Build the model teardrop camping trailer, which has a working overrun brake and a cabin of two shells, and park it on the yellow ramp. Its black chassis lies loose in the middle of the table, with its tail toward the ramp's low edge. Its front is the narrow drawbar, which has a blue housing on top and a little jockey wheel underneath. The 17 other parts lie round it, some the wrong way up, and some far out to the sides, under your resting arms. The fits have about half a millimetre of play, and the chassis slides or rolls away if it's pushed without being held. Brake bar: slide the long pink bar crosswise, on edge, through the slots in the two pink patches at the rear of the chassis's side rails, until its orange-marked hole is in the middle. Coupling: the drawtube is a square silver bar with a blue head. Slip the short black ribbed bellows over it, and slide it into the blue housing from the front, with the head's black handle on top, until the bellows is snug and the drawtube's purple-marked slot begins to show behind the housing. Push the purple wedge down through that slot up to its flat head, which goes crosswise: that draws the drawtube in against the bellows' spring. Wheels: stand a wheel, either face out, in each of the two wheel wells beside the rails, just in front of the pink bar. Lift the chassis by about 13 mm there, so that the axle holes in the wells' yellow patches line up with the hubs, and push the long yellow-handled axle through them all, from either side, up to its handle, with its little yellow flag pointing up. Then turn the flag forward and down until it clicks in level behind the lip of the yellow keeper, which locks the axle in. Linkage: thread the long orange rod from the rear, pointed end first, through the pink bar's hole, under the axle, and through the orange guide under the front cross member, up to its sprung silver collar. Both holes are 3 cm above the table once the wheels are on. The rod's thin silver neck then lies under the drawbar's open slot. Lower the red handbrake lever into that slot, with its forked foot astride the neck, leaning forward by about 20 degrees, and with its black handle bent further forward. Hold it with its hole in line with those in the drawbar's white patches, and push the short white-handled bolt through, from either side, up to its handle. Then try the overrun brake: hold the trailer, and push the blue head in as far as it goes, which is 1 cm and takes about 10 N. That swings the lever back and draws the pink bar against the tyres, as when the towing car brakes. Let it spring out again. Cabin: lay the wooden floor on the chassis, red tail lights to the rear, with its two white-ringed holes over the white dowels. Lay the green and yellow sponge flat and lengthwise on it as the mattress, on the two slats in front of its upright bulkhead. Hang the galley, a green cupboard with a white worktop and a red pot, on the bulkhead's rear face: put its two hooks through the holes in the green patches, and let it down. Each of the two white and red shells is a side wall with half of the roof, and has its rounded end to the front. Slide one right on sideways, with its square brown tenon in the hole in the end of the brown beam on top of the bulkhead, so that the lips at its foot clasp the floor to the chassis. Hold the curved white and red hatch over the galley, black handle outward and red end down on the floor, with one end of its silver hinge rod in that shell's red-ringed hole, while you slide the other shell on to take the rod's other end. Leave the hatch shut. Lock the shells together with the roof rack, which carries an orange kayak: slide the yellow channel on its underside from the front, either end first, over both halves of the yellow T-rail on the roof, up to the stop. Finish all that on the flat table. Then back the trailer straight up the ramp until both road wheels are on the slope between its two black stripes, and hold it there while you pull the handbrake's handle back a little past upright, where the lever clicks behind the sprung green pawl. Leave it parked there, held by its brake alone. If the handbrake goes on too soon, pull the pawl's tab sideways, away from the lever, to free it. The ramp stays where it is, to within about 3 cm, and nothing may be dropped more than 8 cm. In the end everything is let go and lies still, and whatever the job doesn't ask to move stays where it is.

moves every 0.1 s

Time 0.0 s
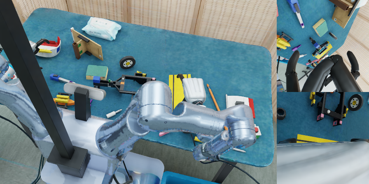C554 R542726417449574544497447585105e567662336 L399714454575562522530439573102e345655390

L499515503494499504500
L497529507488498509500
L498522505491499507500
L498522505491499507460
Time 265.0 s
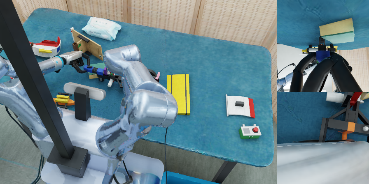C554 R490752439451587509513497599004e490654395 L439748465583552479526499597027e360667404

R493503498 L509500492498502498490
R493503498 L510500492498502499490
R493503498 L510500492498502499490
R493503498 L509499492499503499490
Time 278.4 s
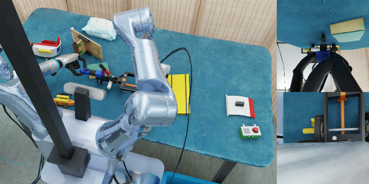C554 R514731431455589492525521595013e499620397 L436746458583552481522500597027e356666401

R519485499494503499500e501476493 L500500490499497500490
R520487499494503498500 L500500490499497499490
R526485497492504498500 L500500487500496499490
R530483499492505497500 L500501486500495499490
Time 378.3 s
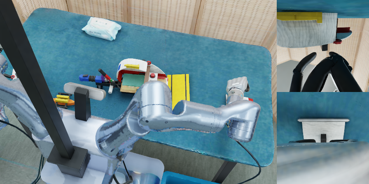C554 R608748424517599498514500599026e568660339 L357744446559502581419501559027e349673369

R506501500500500497500 L496505499
R506500500500500497500 L496505499500499499500
R505500500 L497505499
R503499501 L499503500
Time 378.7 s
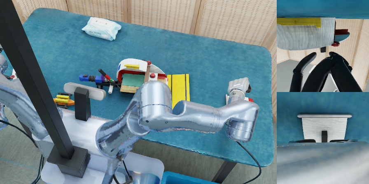C554 R610748423519598497514500599026e567661340 L356746446558501582418502558027e349674369

R501499502
R500499502
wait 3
R503508501
R505517501
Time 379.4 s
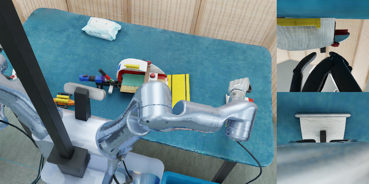C554 R611750424519598498515499599026e567663341 L356746446558501581419502558027e349674369

R503517499
R501512500
R502509500
R502509500
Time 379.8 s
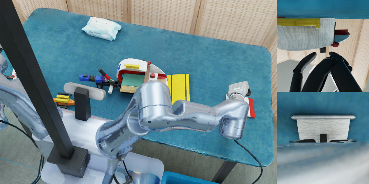C554 R611755423519598498514499599026e564667344 L356746446558501581419502558027e349674369

R501506500500500499488
R500504500500500499488
R501503500500500500495
R501503500
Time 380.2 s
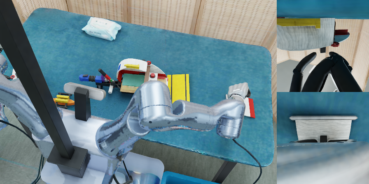C554 R612757423520598498514499599019e563669346 L356746446558501581419502558027e349674369

R500502500500500499483
R499501501500500500483
R500501500500501500492
R501500500500500500492
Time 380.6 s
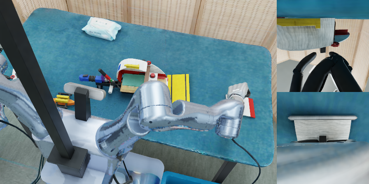C554 R612757424521598498514499599013e563669346 L356746446558501581419502558027e349674369

R500501500500500501492
R500495499
R500489499
R501476499
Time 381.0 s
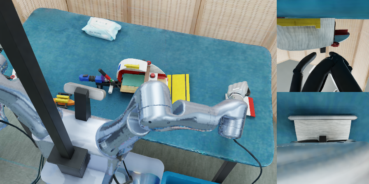C554 R611754423521598497513500599013e564667344 L356746446558501581419502558027e349674369

R502468499
R502478500
R501493499
R500501498
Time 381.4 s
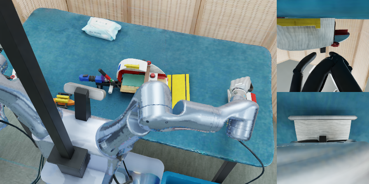C554 R612748424520598498514499599013e568661340 L356746446558501581419502558027e349674369

hold
hold
L500500500499499499500
L499500499
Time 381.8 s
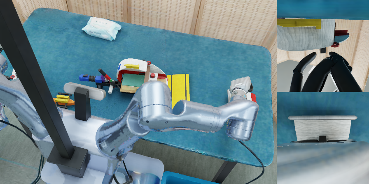C554 R612748423520598498514499599013e568661340 L356746446558502582418503557027e349674369

hold
hold
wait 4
L506500508
L511500515
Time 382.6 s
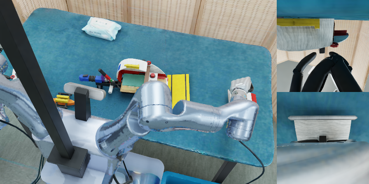C554 R612748423520598498514499599013e568661340 L357746448557502582418503557027e349674370

L513499515
L509500510
L507501508
L507501509
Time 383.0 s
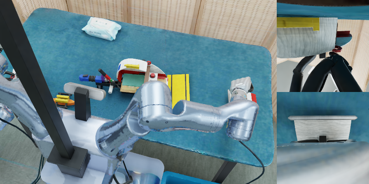C554 R612748423520598498514499599013e568661340 L360746452557502582418503557027e351675373

L506500507500500500488
L504500505500500501488
L503500503500500500495
L503500503
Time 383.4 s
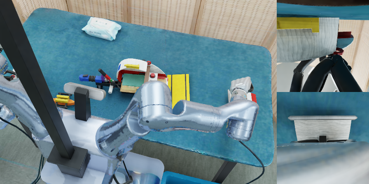C554 R612748423520598498514499599013e568661340 L361746453557502582418502557021e351676374

L502500503500500500481
L502500502500500500481
L502500501500500500490
L502500500500500500490
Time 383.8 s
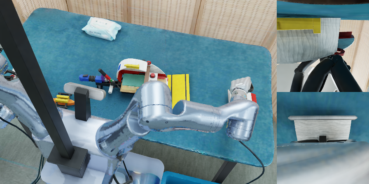C554 R612748423520598498514499599013e568661340 L361746454557502582418502557013e351676374

L502500500501500500490
L502495501
L501489501
L499476500
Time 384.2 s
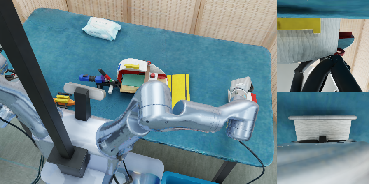C554 R612748423520598498514499599013e568661340 L362743454558502582418503557013e350674374

L497467500
L497477501
L497491500
hold
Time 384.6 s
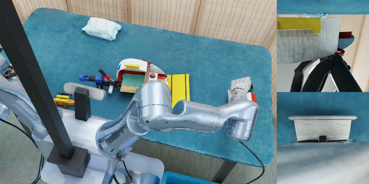C554 R612748423520598498514499599013e568661340 L362736454557501582418502557013e347669374

hold
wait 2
L513494504500507503490
L527488507500514505490
L524489507500512504490
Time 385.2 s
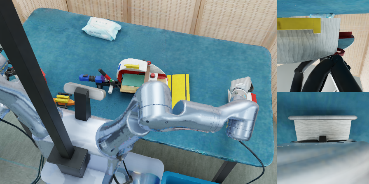C554 R612748423520598498514499599013e568661340 L367734456566504575425499566013e346667375

L522490504502512504490
L526488503504516505490
L530486502506519506490
L528486500507518507490
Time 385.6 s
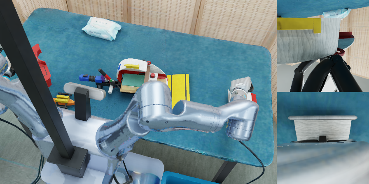C554 R612748423520598498514499599013e568661340 L378729456580506559441489580013e345664378

L527487497508517507490
L526487496510517507490
L526488494510516508490
L527488493510516508490
